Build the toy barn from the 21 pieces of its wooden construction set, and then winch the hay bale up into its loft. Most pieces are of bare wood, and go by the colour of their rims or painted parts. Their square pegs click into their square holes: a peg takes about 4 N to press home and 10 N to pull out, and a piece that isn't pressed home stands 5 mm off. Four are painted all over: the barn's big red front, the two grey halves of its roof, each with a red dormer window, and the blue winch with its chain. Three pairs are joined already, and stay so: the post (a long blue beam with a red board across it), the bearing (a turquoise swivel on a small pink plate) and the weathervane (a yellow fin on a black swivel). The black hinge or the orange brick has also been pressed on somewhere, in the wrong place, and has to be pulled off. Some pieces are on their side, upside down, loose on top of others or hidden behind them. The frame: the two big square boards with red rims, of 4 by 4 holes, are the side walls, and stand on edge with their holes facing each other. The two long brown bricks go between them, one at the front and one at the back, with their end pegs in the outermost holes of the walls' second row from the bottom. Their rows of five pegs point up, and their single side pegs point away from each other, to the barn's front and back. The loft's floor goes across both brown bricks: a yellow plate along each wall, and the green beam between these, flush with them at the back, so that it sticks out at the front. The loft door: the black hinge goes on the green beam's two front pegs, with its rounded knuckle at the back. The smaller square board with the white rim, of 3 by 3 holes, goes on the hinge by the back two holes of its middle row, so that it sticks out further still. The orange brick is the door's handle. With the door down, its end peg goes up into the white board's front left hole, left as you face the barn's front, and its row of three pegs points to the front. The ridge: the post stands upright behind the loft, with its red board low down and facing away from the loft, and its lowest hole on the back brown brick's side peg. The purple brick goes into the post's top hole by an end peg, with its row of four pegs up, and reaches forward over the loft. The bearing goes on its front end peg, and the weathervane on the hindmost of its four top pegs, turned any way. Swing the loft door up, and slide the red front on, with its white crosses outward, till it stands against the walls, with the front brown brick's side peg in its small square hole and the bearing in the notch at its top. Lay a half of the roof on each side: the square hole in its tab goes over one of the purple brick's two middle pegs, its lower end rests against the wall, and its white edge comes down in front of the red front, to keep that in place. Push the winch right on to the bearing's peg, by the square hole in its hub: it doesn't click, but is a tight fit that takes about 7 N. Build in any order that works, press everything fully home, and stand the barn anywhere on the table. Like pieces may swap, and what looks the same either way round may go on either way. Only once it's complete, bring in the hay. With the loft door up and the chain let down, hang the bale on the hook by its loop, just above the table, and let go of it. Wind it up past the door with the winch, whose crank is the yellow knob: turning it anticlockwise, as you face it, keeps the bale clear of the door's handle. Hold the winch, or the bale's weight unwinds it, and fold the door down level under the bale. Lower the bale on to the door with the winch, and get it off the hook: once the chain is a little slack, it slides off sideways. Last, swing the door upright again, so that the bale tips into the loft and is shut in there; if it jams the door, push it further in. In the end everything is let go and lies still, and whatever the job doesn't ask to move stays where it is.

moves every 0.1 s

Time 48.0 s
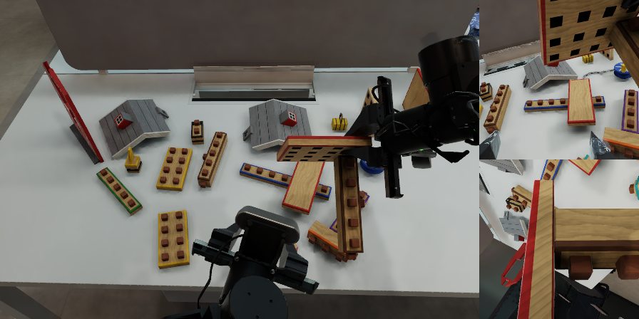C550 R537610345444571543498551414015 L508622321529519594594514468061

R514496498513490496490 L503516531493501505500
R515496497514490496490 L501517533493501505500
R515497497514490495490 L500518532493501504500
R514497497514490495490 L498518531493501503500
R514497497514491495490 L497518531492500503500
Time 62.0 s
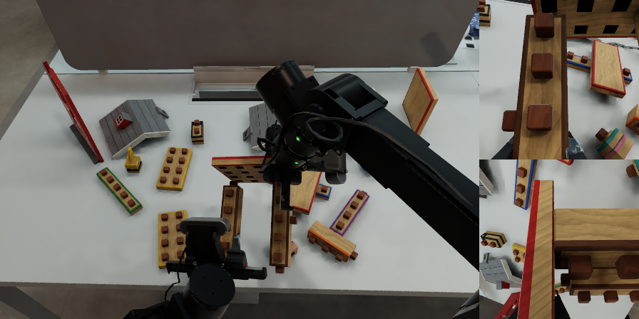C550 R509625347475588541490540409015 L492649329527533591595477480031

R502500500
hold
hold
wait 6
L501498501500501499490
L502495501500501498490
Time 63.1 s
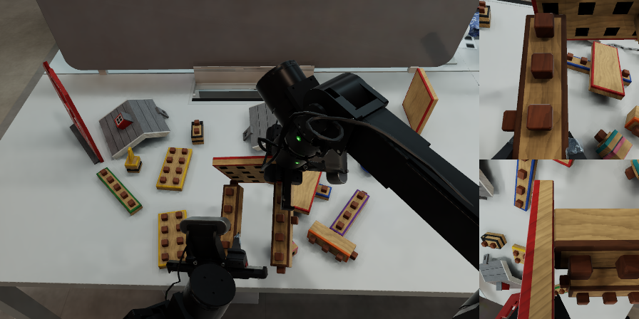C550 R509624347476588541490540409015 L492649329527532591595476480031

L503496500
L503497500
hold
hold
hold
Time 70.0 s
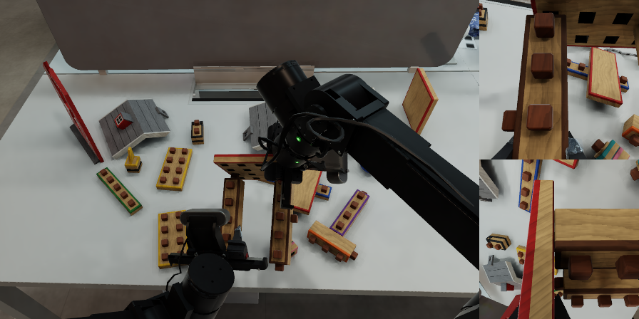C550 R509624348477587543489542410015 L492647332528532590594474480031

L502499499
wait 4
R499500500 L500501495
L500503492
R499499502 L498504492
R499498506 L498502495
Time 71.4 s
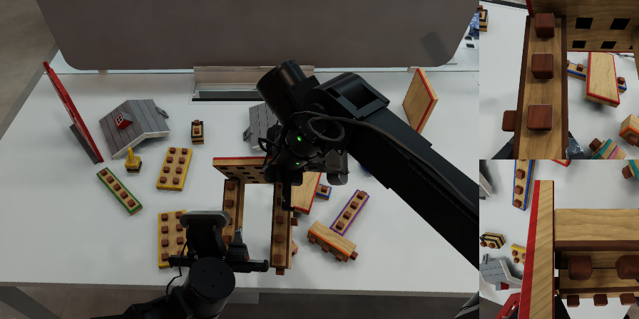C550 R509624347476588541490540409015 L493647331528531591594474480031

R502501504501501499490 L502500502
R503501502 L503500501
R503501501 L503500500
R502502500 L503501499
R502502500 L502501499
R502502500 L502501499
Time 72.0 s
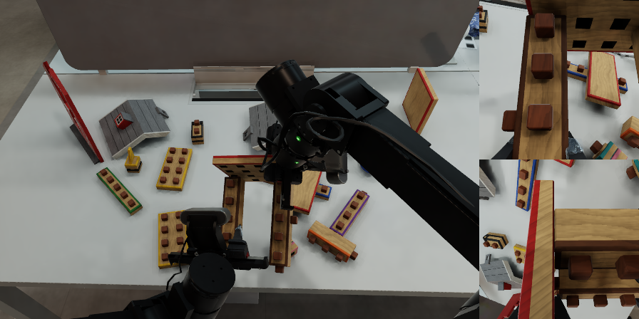C550 R509624347476588542490541409015 L493646331528532591594474480031

R502502500 L502501499
L502501499
hold
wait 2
R501504492495497498490 L501494502502499499490
R501508486490495497490 L501490504503498497490
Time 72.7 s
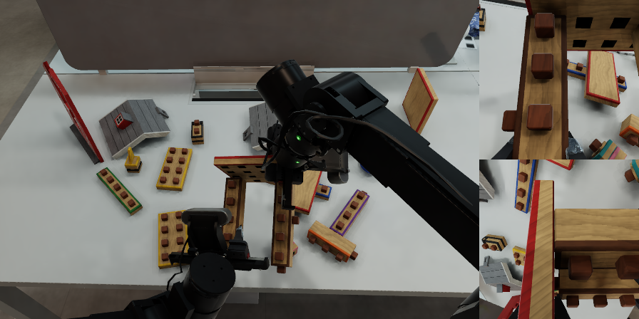C550 R510624347477588541490540409015 L493647331529532590594474479031

R501511481487493497490 L501487506504497497490
R499510482489494498490 L501488505504497497490
R498512478488493499490 L500485507505497496490
R497513475487493499490 L498483508506496495490
R497514473485492498490 L498481508506496495490
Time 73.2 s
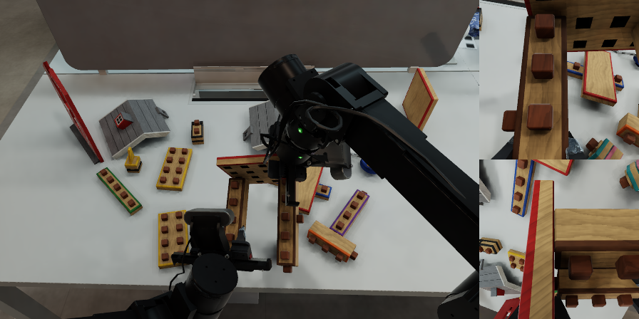C550 R511624348478590538493537407015 L494647331530532590594474478031

R496516469483491498490 L497480509506496495490
R497518466482490498490 L497479510507495495490
R496518463481490498490 L497478511507495494490
R495518462480490499490 L496476511508495494490
R495517462481491499490 L496476511508494494490
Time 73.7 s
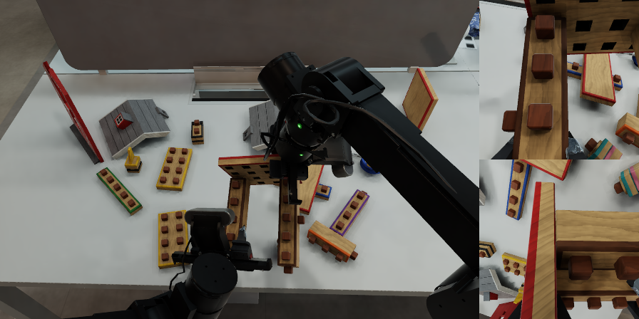C550 R512625347480592534496534406016 L495647331530532590594474477031

R494516463482491500490 L496477510507494494490
R494516464483491500490 L496477510507494493490
R493515465484492500490 L496477510507494493490
R493513467485492500490 L496477510507494493490
R493513468485492501490 L496477510507494493490
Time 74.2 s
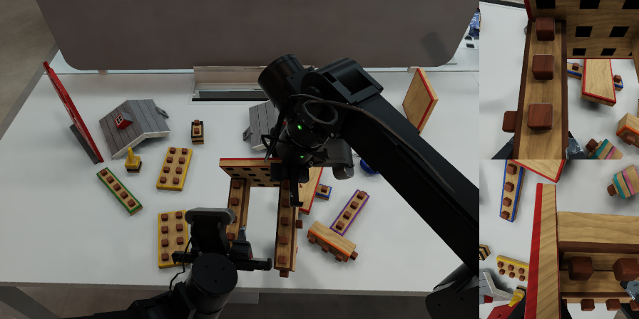C550 R512626346480593532496532405017 L494647331530532590594475477031

R493512467485492501490 L496477510507494493490
R493512467485492501490 L496477510507494493490
R493512467485492501490 L496477510507494493490
R493512468485492501490 L496477510507494493490
R492509474490494502490 L496488506503496496490
R492506479493496503490 L496497503500498499490
R491503482495497503490 L497501501499498500490
R491499488499499503490 L497499502
R490495493502500504490 L497497503
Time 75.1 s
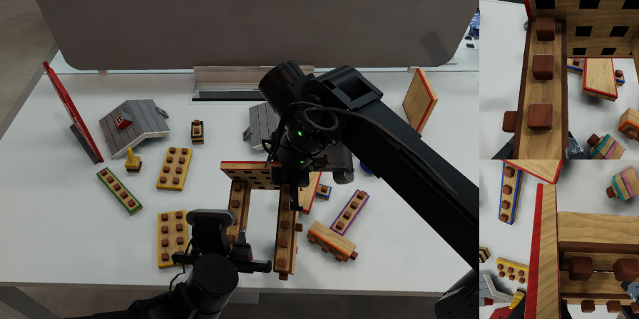C550 R512628346481592533495533406017 L495648331530534589594476477031

R490492497504501505490 L496496503
R490493496502500505490 L496496503
R490492498502500505490 L497497503
R492492500503500504490 L498498502
R492491502505501504490
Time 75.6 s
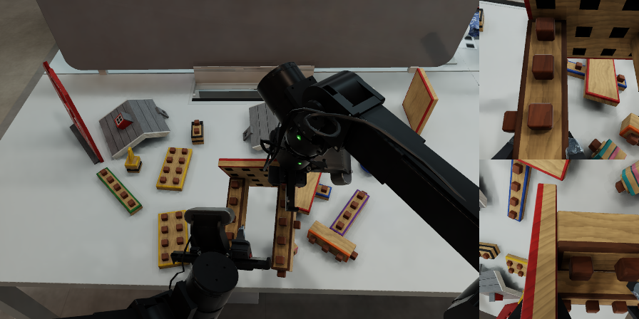C550 R511627347480590538491537408016 L494647332529533590595476479031

R493491504506502504490
R494490506506502504490
R495490505505501504490
R495490505505500503490
R495490505505500503490
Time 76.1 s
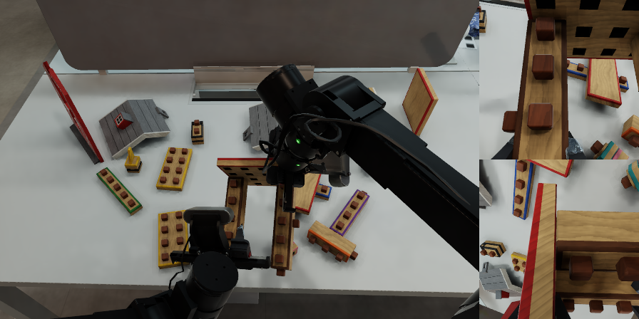C550 R511626347479589541489539409016 L493647332528532590595476479031

R495490504504500503490
R495490504504500502490
R496491504504500502490
R496492504504500502490
R497494504503500502490 L501502499
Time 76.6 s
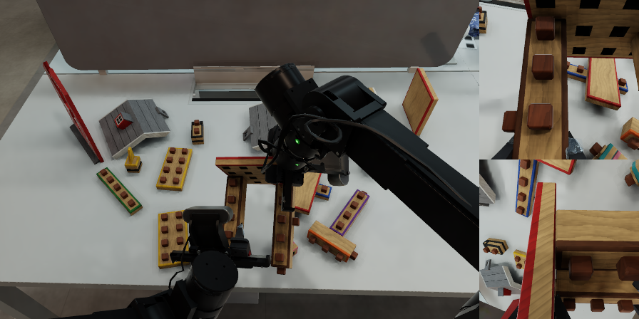C550 R510625347479588542489541409016 L493646332527532591595475480031

R498495504502500502490 L501503499
R498496503 L501503499
R498496503 L501503498
R499497502 L501503498
R499497502 L500503499
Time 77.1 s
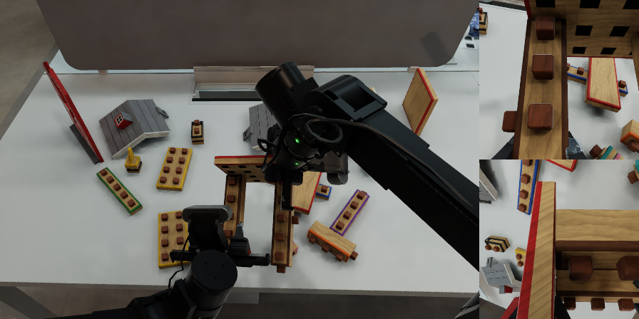C550 R510625348478587543489542410016 L493646333527531591595474480031

R499498502 L500503499
R500498502 L500503499
R500499501 L500503499
R500499501 L500503499
R500499501 L500503499
R500499501 L500503499
L500503498
L500503498
L500503499
L500502499
L500502499
L500502499
L500502499
L500502499499501501524
L500502499499501501524
L499501500500500501519
R503503497 L496498502502497501500
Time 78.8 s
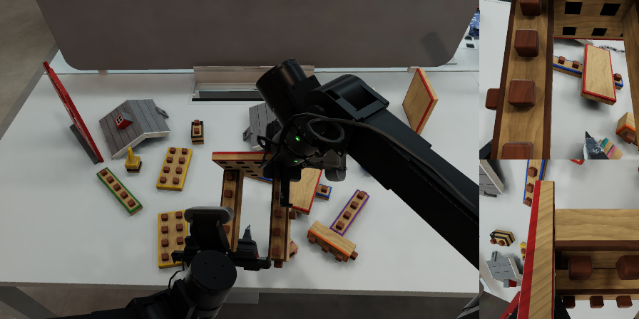C550 R509623349476586545489544411015 L494647332531534589594474478054

R503504496 L496497502502497501500
R503504496 L496497503502497500500
R503504497 L496498503
R502504497 L495496497
R501503498 L495495491
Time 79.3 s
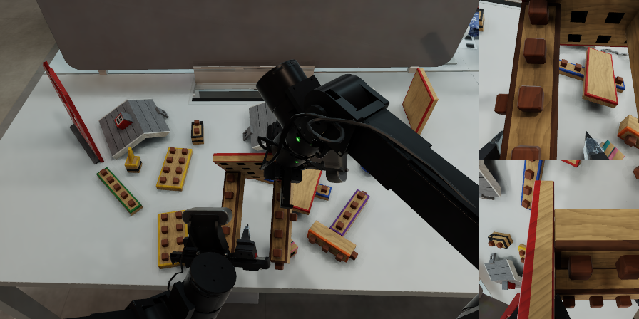C550 R509624348476587544489543410015 L493646331529532590594474479054

R501502499 L494484484
L493476481
L492472480
L492473481
L494485489
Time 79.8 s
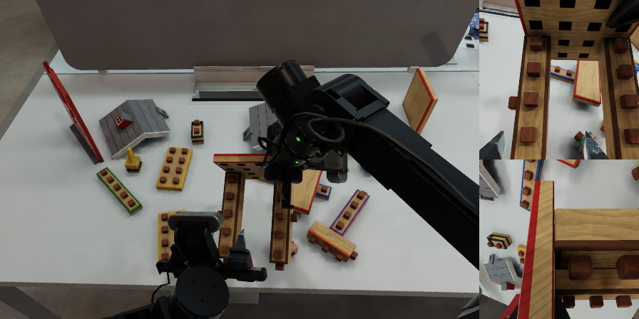C550 R509624348477587544489543410015 L492634322530531590594473478054

L495496497
L497502500
L498500501
L498499501
L498499501
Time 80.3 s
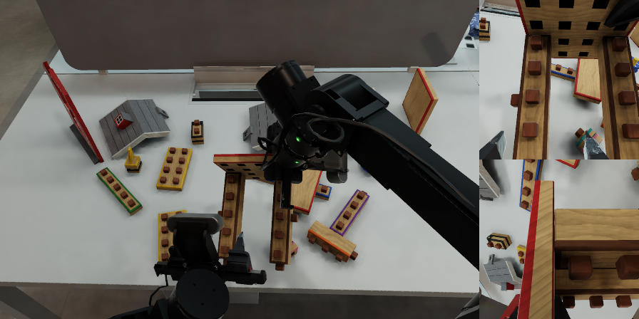C550 R509624348477587544489542410015 L491634321529532590594474478054

hold
hold
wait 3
R507497503501500499490 L491493496500500501500
R514493507502501498490 L483486492
R520489510503501498490 L475484488500501502500
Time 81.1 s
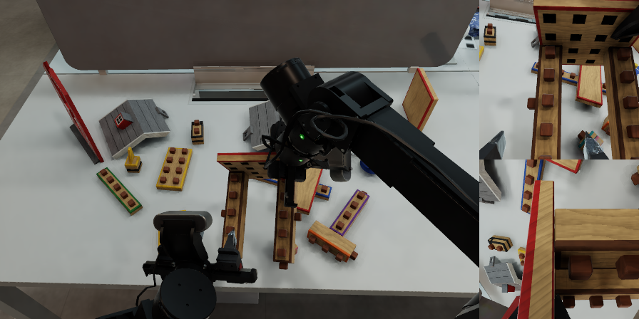C550 R512623349478587544489543410015 L487629320529531591594473479054

R522485513505502498490 L471486486499502504500
R520485511505502498490 L474491486499503504500
R521483510505502498490 L475495485499504504500
R523481510505502498490 L473497482498505504500
R525480511506502497490 L470496482499505504500
